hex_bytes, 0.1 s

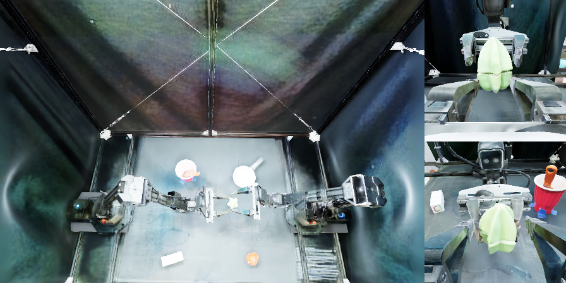R 113 1060 241, -98 18 1, 2 1 100, 63. L 101 1093 237, 98 -18 0, 0 0 -100, 41. Camera 1235, 2 89 45, 100 -2 0

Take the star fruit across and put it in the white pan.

7FA801826800800800002800800800800800800FFF
